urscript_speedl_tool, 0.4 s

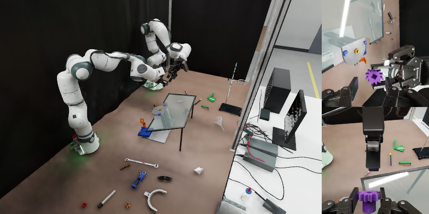R 32 742 1331, 45 66 60, 80 0 -60, 40. L 70 720 1368, -50 54 -68, -33 -84 -43, 51. Camera 1122, 0 60 80, 100 0 0

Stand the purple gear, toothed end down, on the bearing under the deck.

speedl(in_tool([0.001, -0.002, -0.004, 0.00, 0.00, -0.01]), a=5) # right
rq_move(255) # right
speedl(in_tool([0.001, 0.001, -0.001, 0.00, 0.00, 0.00]), a=5) # left
rq_move(109) # left
